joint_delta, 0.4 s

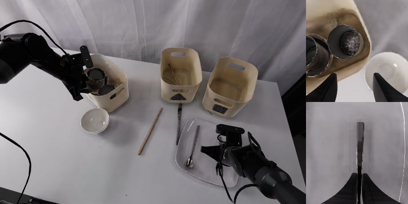R joints 7 94 -43 -16 25 30, 320 -246 47, 36 -5 -93, -5 -100 3, 5. L joints -2 95 -84 -12 63 62, 399 265 214, 35 -14 -93, -80 -56 -22, 41. Camera 83 -45 641, 56 13 -82, 22 -98 0

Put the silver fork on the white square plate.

R472535539376413665495 L500500500500500500501
